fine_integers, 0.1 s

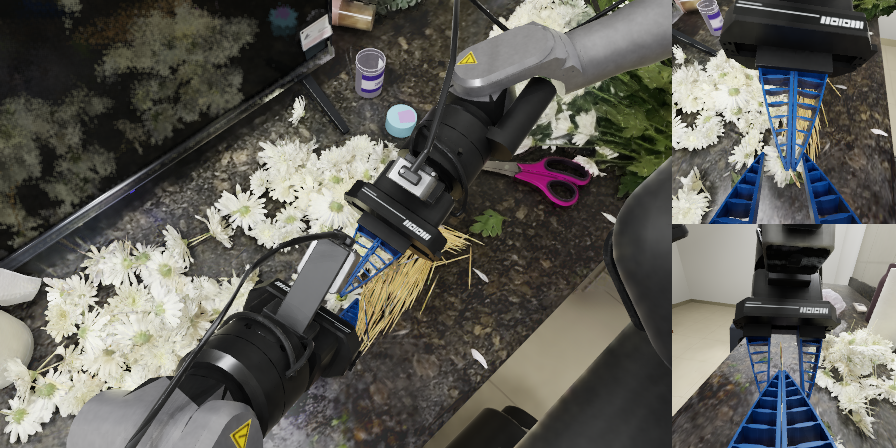R 290 62 130, -21 96 -18, 97 23 10, 1. L 294 71 102, 22 -72 -66, -96 -29 1, 34. Camera 144 200 675, 35 -29 -89, -65 -76 0
29038,6158,12997,-10990,-15217,-10380,56,29354,7112,10156,19945,-14697,9038,3449

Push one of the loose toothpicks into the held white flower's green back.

29021,6176,12795,-10974,-15238,-10370,0,29347,7134,10130,19946,-14699,9044,3274
